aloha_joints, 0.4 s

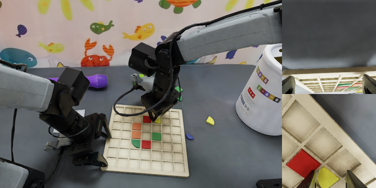R joints 51 122 86 -52 1 15, 256 3 21, 5 3 -100, 59 -80 1, 34. L joints -22 73 23 -29 31 -108, 145 159 21, -3 -53 -85, 99 -12 4, 80. Camera -151 123 521, 70 -11 -70, -9 -99 6
[-0.386, 1.273, 0.406, -0.505, 0.535, -1.881, 0.81, 0.893, 2.121, 1.501, -0.902, 0.018, 0.257, 0.35]

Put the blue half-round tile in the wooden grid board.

[-0.400, 1.289, 0.364, -0.512, 0.439, -1.857, 0.82, 0.895, 2.057, 1.507, -0.948, 0.019, 0.253, 0.33]
